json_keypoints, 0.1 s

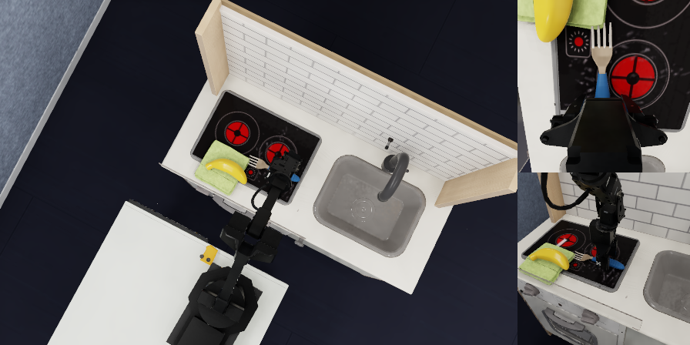R 343 31 27, 0 0 -100, 99 12 1, 45. Camera 147 0 1445, 11 6 -99, 50 -86 1
{"arm": {"points": [342.5, 30.6, 147.1, 310.9, 26.7, 27.0, 375.4, 34.7, 27.3]}}

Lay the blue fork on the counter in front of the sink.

{"arm": {"points": [341.7, 32.5, 143.9, 328.9, 31.9, 23.9, 354.4, 35.1, 23.9]}}
